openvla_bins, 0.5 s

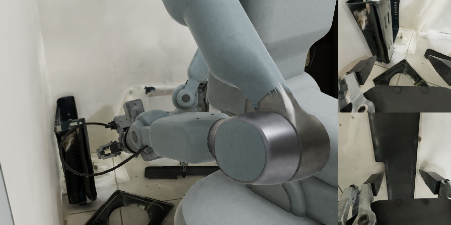R 53 216 1336, 0 91 42, -1 -42 91, 75. L -155 111 1034, -42 24 88, 85 -22 47, 101. Camera 762, 0 -91 -42

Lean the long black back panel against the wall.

128 126 127 128 128 127 127 128 128 128 128 128 128 255
